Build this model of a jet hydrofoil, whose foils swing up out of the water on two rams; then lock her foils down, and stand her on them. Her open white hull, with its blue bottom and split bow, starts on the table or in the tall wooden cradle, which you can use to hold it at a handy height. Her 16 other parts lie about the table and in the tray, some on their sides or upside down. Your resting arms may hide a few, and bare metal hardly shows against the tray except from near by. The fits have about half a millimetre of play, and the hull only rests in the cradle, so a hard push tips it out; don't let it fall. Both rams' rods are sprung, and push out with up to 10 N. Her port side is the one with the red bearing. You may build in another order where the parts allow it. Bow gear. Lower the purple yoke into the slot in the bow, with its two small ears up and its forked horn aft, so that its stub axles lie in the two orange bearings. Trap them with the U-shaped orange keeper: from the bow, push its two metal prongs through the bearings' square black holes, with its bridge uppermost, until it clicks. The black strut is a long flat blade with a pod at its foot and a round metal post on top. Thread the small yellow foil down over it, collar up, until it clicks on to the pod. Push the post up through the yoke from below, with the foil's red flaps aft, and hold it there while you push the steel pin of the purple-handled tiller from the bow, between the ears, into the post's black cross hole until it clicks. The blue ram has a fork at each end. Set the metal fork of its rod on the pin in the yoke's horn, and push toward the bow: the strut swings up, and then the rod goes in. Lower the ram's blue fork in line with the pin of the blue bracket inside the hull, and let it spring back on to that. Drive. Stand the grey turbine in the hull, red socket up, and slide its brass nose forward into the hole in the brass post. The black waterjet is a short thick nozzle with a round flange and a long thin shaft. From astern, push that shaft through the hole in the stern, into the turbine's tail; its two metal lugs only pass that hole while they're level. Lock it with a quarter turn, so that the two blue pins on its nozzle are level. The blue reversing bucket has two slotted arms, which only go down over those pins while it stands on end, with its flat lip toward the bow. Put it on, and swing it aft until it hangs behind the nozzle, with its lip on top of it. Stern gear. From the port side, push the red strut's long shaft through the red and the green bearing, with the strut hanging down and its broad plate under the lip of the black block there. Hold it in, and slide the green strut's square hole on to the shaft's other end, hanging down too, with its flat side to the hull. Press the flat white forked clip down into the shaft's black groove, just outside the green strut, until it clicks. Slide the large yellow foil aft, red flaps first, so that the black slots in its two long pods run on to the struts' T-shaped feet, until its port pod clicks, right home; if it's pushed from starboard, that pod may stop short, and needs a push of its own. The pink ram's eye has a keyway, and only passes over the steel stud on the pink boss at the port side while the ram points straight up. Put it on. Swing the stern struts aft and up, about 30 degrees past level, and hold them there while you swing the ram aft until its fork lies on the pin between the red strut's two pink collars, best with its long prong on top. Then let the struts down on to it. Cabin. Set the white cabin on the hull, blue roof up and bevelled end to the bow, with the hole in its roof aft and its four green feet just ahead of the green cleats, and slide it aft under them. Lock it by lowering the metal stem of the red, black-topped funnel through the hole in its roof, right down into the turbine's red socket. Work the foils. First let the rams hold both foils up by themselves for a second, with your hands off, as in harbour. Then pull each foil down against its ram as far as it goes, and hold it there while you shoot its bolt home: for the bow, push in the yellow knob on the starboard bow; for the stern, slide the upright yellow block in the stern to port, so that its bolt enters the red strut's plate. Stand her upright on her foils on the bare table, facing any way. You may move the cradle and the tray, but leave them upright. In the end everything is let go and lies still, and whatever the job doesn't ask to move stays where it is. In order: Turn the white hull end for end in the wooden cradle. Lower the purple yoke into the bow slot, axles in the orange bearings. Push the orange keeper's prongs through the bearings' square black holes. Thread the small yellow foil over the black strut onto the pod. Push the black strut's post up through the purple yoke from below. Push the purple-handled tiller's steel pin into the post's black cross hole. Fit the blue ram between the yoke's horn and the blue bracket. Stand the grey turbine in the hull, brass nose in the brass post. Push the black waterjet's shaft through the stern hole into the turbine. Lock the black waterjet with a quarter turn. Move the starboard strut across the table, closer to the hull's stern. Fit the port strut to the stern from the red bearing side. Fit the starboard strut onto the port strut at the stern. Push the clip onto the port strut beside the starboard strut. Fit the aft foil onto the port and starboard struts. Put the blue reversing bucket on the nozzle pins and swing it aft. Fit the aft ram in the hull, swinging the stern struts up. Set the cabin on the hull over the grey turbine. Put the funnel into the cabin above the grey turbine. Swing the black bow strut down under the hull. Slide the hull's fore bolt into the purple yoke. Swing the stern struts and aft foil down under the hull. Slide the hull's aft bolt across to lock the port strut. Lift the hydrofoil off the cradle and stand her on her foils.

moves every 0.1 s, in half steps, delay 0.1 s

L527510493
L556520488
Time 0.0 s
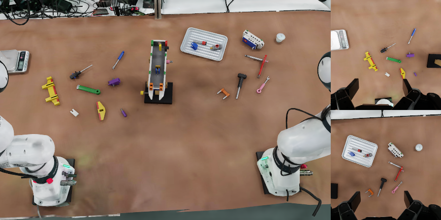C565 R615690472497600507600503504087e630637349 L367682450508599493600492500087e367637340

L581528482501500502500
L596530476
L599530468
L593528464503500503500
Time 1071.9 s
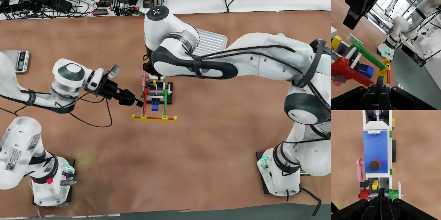C565 R493727395499600500600501497000e597642337 L477733366590533470500433426000e335645338

L510512503
L508512503
L508512503
L508512503
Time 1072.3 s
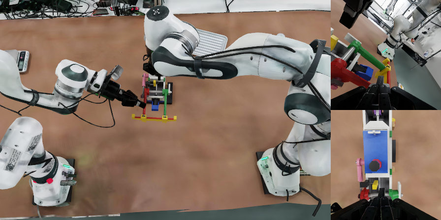C565 R493727395499600500600501497000e597642337 L479734366589534470500434425000e337644339

L505512502
L502510504
L498508505
L496508506
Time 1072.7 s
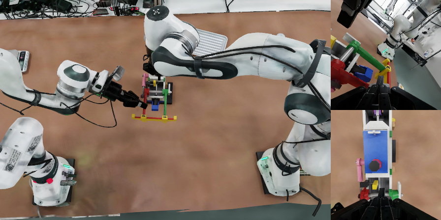C565 R493727395499600500600501497000e597642337 L480735365589534470500434425000e339644340

L496508506
L496508506
L496508506
L495508504
L495508504
L497506503
L496504502
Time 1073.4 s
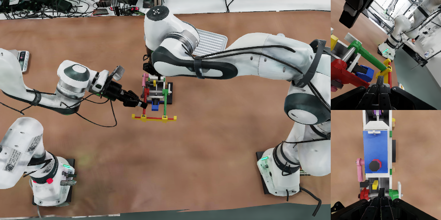C565 R493727395499600500600501497000e597642337 L480735366589534471501434425000e339644340

L496504502
L496504502
L496504502
L496504502
L498504501
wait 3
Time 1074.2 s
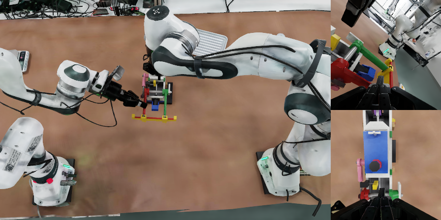C565 R493727396499600500600501497000e597642337 L480736366589535471502434425000e339644340

hold
hold
hold
hold
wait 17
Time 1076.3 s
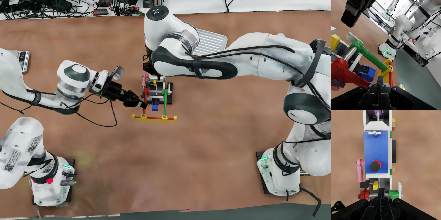C565 R493727396499600500600501497000e597642337 L480736366589534471502433425000e339644341

hold
L498516496
L497532493
L500546494
L500554496
L500562500
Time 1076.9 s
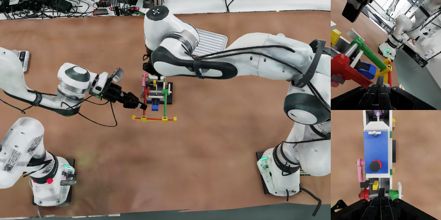C565 R493727396499600500600501497000e597642337 L480739366590533471501433426000e339645343

L500566506
R500506500 L500566515
R500512500 L502566525504500505500
R500518500 L504562537507500506500
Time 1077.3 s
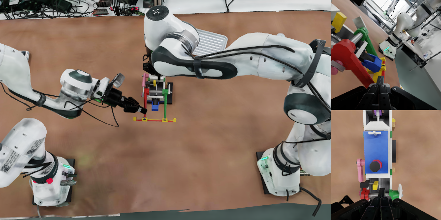C565 R493727396499600500600501497000e597642337 L479746364590531471500432427000e343646348

R499522498 L505558543507500506500e601470498
R499524498 L506550547507500506500e592474497
R499526498500500500500 L505544550509500505500
R497526499 L505538554509498507500
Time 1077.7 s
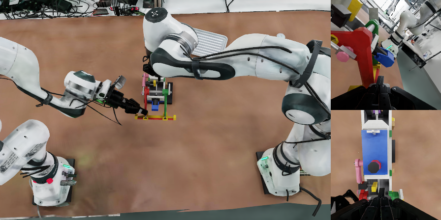C565 R493730396501600500600499497000e596643337 L479755368590531470500431428000e350647354

R497526499 L504530557509498505500
R496524500 L503522559508498503500
R497522497 L500516558508498503500
R497520497 L500510552507500501500
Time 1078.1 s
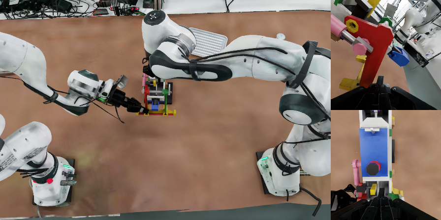C565 R493732396502600500600498497000e595643338 L480760372590533471502431427000e355647357

R498516496 L500502541507502501500
R498514494 L501498539506502500500
R498514494 L501494539
R498514494502500504500 L501494540
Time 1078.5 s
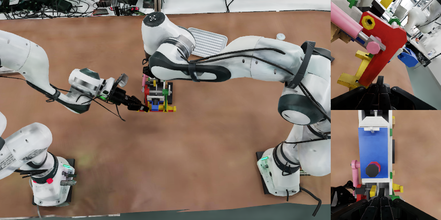C565 R493734396503600500600497497000e594644338 L480763375589535471503432426000e356648359

R498516494 L502494542
R498516494 L502494542
R498514494 L504490535
R498512496 L504488531
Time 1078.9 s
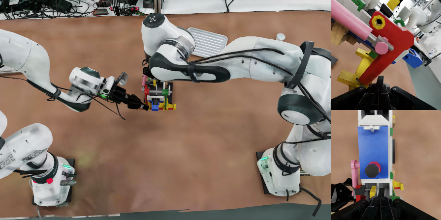C565 R493735396503600500600497497000e594644338 L480764377589535471502433426000e357649360

R498508496 L504486526
R498508496 L504486524
R498506496 L504486524
R498506496 L504486524
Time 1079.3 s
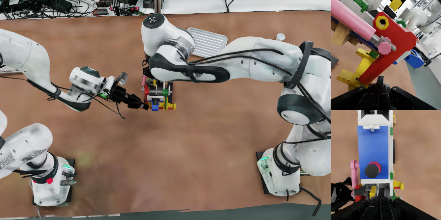C565 R493735396503600500600497497000e594644338 L480764378589535471502433426000e356650361

R498506496 L503486523
R498506496 L502488516
R498506496 L503490512
R500506496 L503490512
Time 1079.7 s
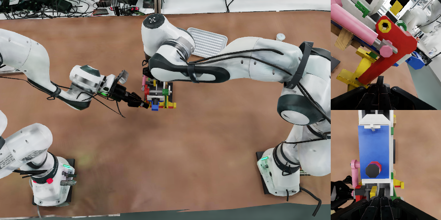C565 R493735396502600501600498497000e594644338 L480763380589535471502434425000e356650361

R502504495 L503490512
R504500494 L503490512
R505494496 L503490512
R505492496 L503490512
